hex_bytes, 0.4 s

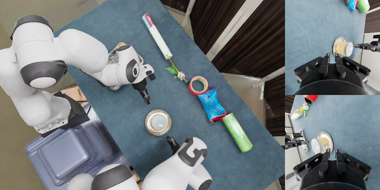R 140 1166 20, -31 78 54, 37 62 -69, 17. L 25 1160 227, 33 75 -57, 34 -66 -67, 17. Camera 1230, 0 98 22, 100 0 0

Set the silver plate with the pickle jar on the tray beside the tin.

7FA81180F8647E67CBCD47FA80687A7CA831792CDA
